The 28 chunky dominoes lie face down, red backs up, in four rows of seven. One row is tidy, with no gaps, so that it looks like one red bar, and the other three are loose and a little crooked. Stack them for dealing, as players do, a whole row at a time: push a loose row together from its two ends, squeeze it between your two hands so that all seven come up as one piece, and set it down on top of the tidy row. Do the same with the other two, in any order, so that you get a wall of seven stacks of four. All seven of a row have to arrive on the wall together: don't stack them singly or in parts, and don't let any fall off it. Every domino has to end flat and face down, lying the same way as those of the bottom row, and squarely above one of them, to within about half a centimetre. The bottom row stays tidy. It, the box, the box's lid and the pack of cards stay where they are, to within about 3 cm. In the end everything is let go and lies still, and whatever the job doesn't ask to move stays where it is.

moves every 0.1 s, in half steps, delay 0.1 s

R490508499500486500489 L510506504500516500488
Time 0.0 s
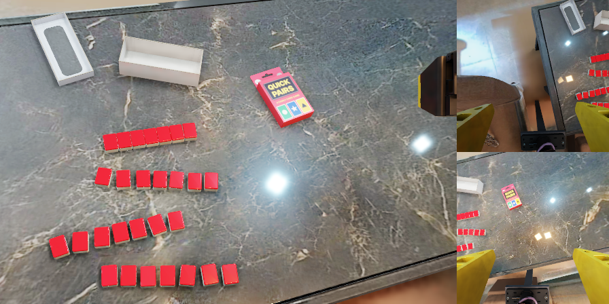C561 R585598328496588547600499510094 L410602309497591542599498511095

R480516501500472500489 L522512506500532500488
R456532501500458500482 L545530513501544499483
R438540500501450501488 L563544520501552499489
R446528500503462503494 L555534517504540498494
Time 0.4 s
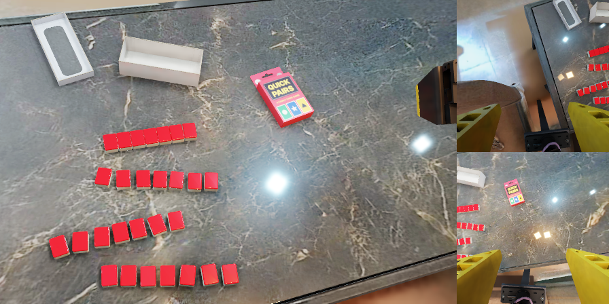C561 R582604329491590543597499523072 L414607310504592539600498496073

R439524502506460503489 L559526521508540500488
R435526503509460502489 L562524524511542499488
R441524500507464504494 L556520518510536498494
R438528500506464505488 L559526518510538498489
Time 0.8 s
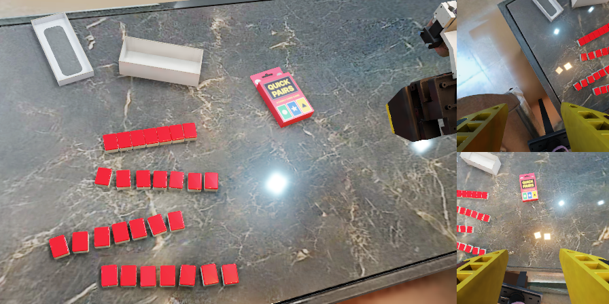C561 R574610329484590540592499538062 L422612312511592538598497479061

R435530503507460504488 L562530521510542498489
R442526501506466505494 L555524517508536497494
R439530502506464505489 L560528520508540497488
R435532503506460505489 L564534525508542497488
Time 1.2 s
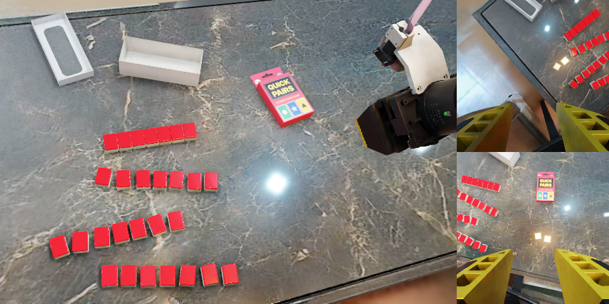C561 R566617329477590537584499554045 L431618315518591537592498461045

R442528501504466504494 L556532518506536497494
R439534502503462506488 L560538520504538496488
R437542505503460506488 L562542524507540495488
R445538501500466506494 L555536520506536497494
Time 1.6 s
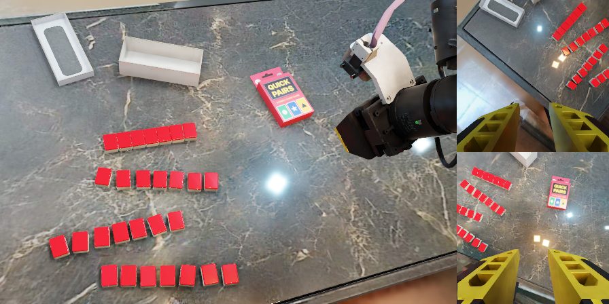C561 R559622329472590534575498566031 L438623317524591535584498447031

R439542499499462504489 L560542520504540496489
R436544502502460504489 L563542522504542496489
R443538500502464504494 L555536517504536496494
R442546499500462506500 L559544515504540496500
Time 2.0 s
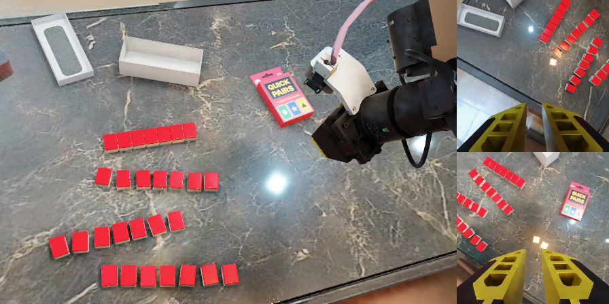C561 R550631329466590527561499580017 L447631320531591529571498430017

R438546500500460506500 L560548517505542494500
R445538499500464506500 L553538513504538496500
R442546496500462506500 L557546514503540494500
R442552496500460506500 L560550514504544496500
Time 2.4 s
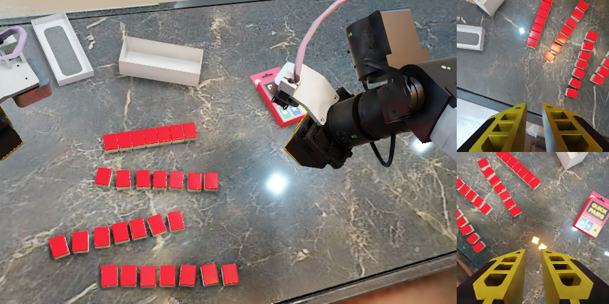C561 R544637330463590522549499587017 L453637322535590524560498420017

R449542494499464507500 L553542510503536494500
R447552493497462506500 L553552507503540494500
R450550493499462507500 L550552507503540494500
R453546490497464506500 L546546506503538494500
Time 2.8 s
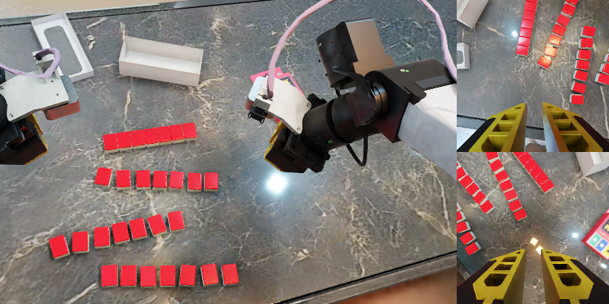C561 R538645330460590516534499594017 L460645325539590519545499411017

R458546489497466506500 L541546502500536494500
R466538490497468506500 L535538500501532493500
R470536489497470506500 L531534498501530493500
R475532486496474504500 L528530499501526493500
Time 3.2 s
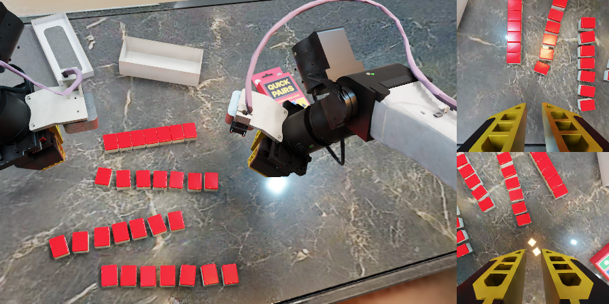C561 R533652331458590510521499598017 L465652326541590513531499405017

R477528484496478504500 L525526496501524493500
R481520483495482506500 L522520496500520494500
R484520482495478506500 L519518493498522493500
R486520482493474505500 L517518491497526494500
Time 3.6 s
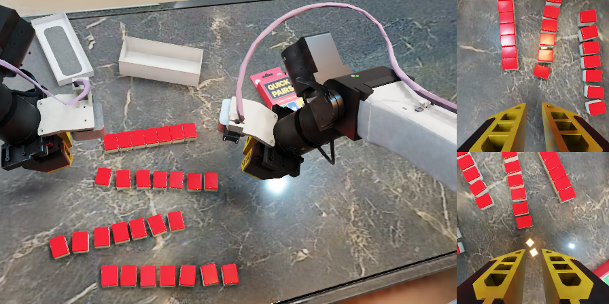C561 R531656331457590508512498599017 L466656327543590510522500403017

R488522481492472503500 L517518491497528494500
R488520484492470503500 L517514494498530493500
R488508486493478505500 L514504494498524493500
R488498489495484506500 L512498492498516493500
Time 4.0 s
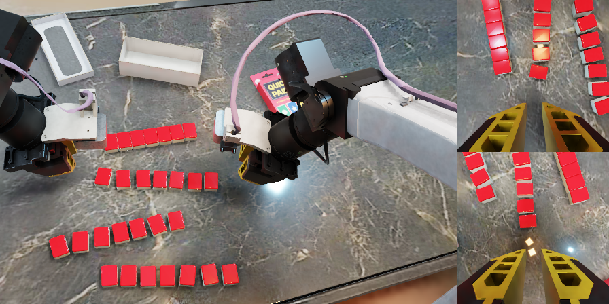C561 R531660330457590502501498600017 L467660327543590505511500401017

R491492489495490506500 L511494491497510494500
R491492489493494507500 L510494492495508493500
R491492489492496506500 L510494492495506493500
R491492489492496506500 L510494492494504495500
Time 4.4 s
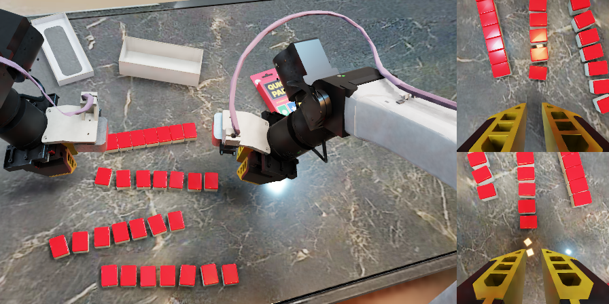C561 R530660330456590501497498600017 L468660327544590504507501400017

R492494490493496505500 L510496492496504496500
R497498492494498503500 L505498494
R500502492 L504500496
R501502496
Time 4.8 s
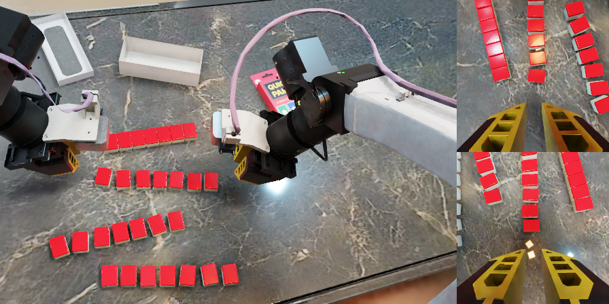C561 R529659329454589498496500600017 L469660327546589503505500400017

hold
hold
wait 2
R496522499 L507520498
R490538499 L513536498
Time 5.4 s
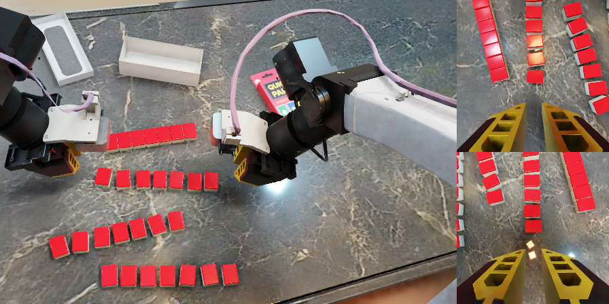C561 R529660329454589497495501600017 L469660326546589502505499400017

R489548498 L514548494
R490538496 L507542493
R491530498 L501538496
R493526502 L499532501
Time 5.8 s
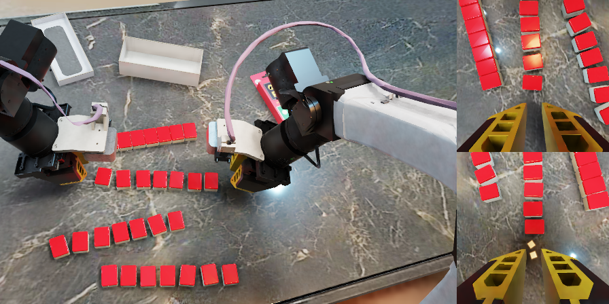C561 R528665329454589496495502600017 L471665326546589501503499400017

R494530500 L497536497
R497530497 L497536494
R496526499 L497534494
R496524499 L498530496
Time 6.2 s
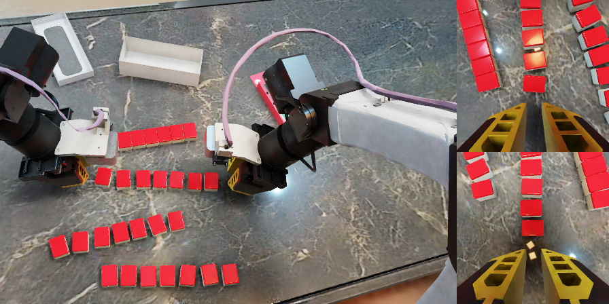C561 R528668329454589497495501600017 L471668326547588501503500400017

R496524499 L497530494
R497524494 L497528492
R497518494 L497522492
R498512496 L495518493
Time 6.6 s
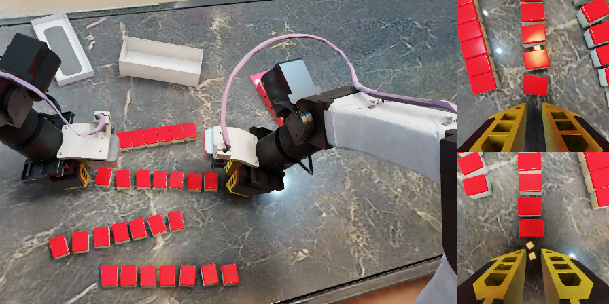C561 R528671329454589497495501600017 L472671326547588502503500400017

R498508496 L495514493
R498508496 L494514492
R500508494 L495514490
R500508494 L495514490
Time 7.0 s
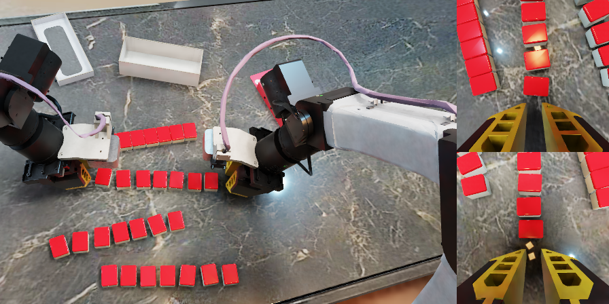C561 R527671329453588498495500600017 L472671326547588502503501400017

R500508494 L494512492
R500506497 L496506496
L497504500
hold
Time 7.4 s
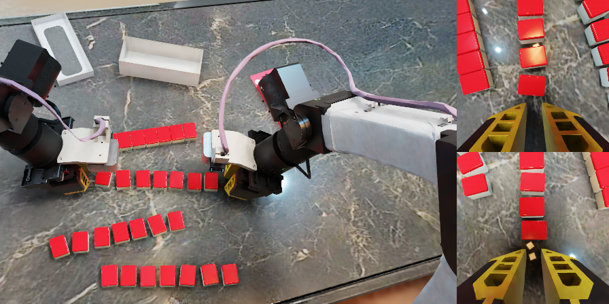C561 R527672328453588497496501600017 L471673325547588501505499400017

hold
hold
hold
R492500500 L506500500
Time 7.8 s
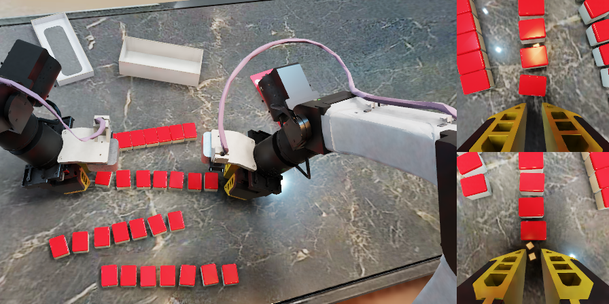C561 R527672328454589498496501600017 L471673325546589502505499400017

R479500500 L513500501
R463500499 L521500500
R455498502 L527500503
R465494509 L522496506
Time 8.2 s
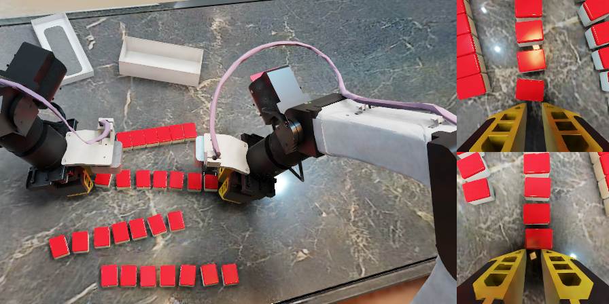C561 R524673327454589496495502600017 L473673324546589501505498400017

R471494511 L518494510
R475496513 L516494512
R472496513 L519494512
R471496509 L520494513
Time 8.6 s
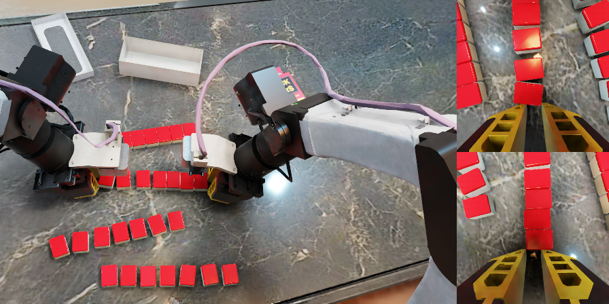C561 R520673326455589496495502600017 L475674324546589500505498400017

R479496508 L518494513
R483496509 L513494512
R485496508 L512494511
R486496509 L512494511
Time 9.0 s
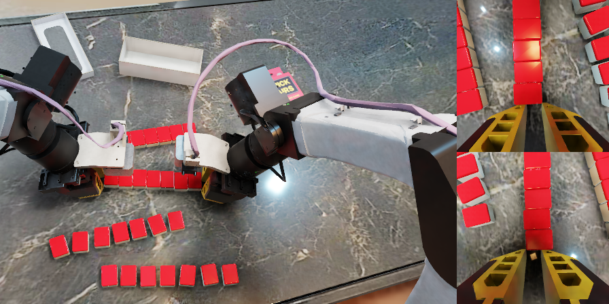C561 R518673326455589496496502600017 L477674324546589501506498400017

R486496509 L512494511
R492496509 L506494511
R498496509 L499494510
R503496508 L493494510
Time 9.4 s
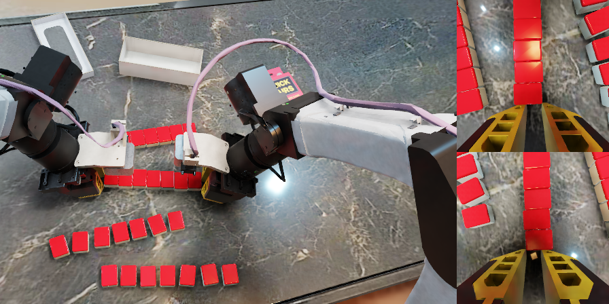C561 R518673326455589496497502600017 L477674324545589501506498400017

R508496510 L489494509
R508496510 L492494509
R505496507 L495494506
R503496506 L495494506
R503496506 L495494506
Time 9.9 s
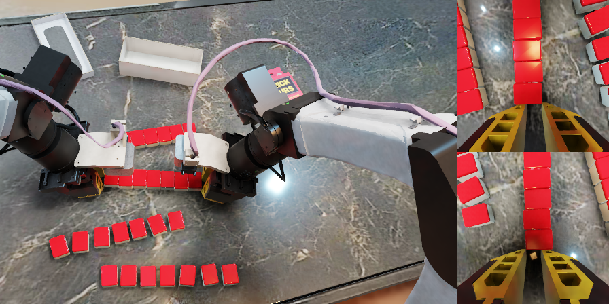C561 R518673327455589497496502600017 L477674324545589501505498400017

R503496506 L495494506
R500496503 L493494507
L495494506
R497496500 L496494504
